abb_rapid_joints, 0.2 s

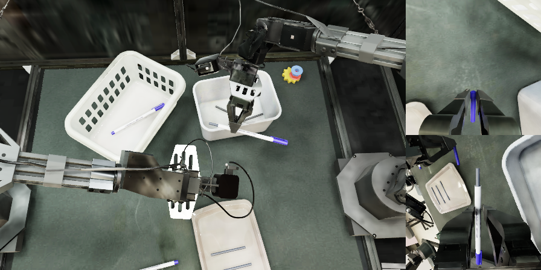R joints -40 12 11 34 77 -29, 139 -115 153, -51 27 -82, 77 -28 -58, 8. L joints -3 28 -3 21 66 -4, 52 6 70, 30 -4 -95, 95 -11 30, 7. Camera -154 -27 796, 40 -2 -92, -5 -100 1
T_ROB_R: MoveAbsJ [-39.5,11.5,11.3,34.3,77.4,-29.4], vmax, fine, tool0;
T_ROB_R: g_MoveTo 7.5;
T_ROB_L: MoveAbsJ [-3.5,28.4,-3.5,21.3,66.3,-4.4], vmax, fine, tool0;
T_ROB_L: g_MoveTo 6.5;

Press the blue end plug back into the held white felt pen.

T_ROB_R: g_MoveTo 0.0;
T_ROB_L: MoveAbsJ [-4.9,24.4,1.6,34.5,64.6,-9.6], vmax, fine, tool0;
T_ROB_L: g_MoveTo 0.0;
